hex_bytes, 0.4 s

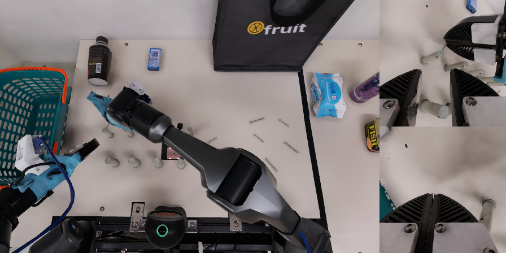R -232 633 221, -42 88 23, 76 48 -44, 0. L -276 596 126, 36 64 68, 79 -60 15, 32. Camera 691, -1 96 29, 100 1 0

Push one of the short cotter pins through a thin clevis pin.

7AC7FF7E9800800800FFF800800800800800800A74
